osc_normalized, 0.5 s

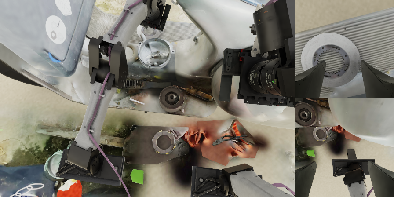R 189 -176 301, 45 -1 -89, 1 -100 2, 87. L 586 83 36, 51 -11 -85, -25 -97 -2, 60. Camera -14 -10 736, 36 10 -93, 13 -99 -6

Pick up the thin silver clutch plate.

[0.000, 0.000, 0.000, 0.000, 0.000, 0.000, -1.00, -0.005, -0.011, -0.091, 0.003, -0.003, -0.009, -0.38]
